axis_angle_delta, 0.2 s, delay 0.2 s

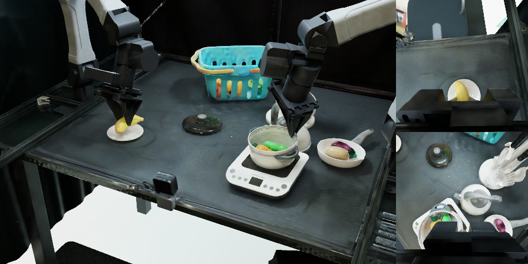R -91 -218 97, 28 29 -91, 77 -64 3, 2. L -123 230 47, -44 4 -90, 12 99 -2, 27. Camera -1070 -435 656, 79 37 -49, 42 -91 -1

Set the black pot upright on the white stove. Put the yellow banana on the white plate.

right position: 0.0 -0.1 -0.5; rotation: 0.95 0.31 0.00 1.0; gripper: 0.0
left position: 0.3 0.8 -1.4; rotation: 0.77 -0.64 -0.01 2.2; gripper: 0.0
